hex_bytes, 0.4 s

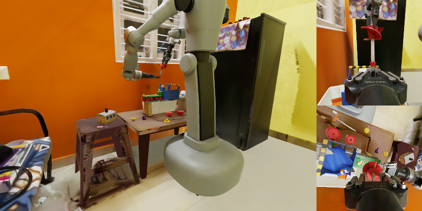R 53 -34 1430, -33 93 -18, -61 -36 -70, 37. L 6 84 1402, 88 12 47, 47 -1 -88, 10. Camera 450, 0 25 97, 100 -1 0

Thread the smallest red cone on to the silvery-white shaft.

7FE80B8087E87FA7FF8568008008007FB806803FFF
